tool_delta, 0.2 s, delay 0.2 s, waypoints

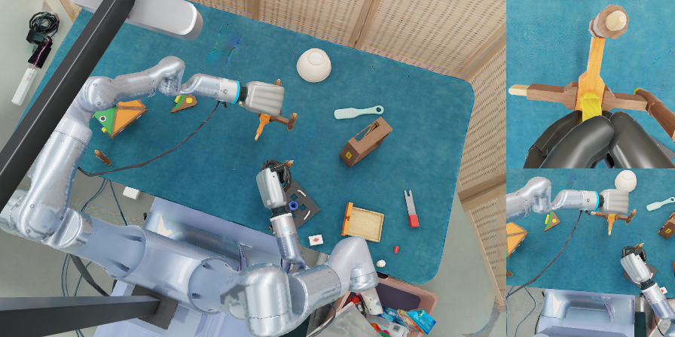R 89 1076 341, 35 65 67, -72 -27 64, 16, tips -19 92 113, -40 106 142, -39 76 93, -50 75 74, -64 75 60. L 43 1052 508, 5 100 6, 97 -3 -24, 15, tips 9 97 115, 33 108 146, 30 72 85, 43 79 70, 57 75 56. Camera 1224, 0 95 30, 100 0 0

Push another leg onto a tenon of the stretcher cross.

R524575485483471463484i500500500 L500501500500500500485t500500501i500499500r500500500
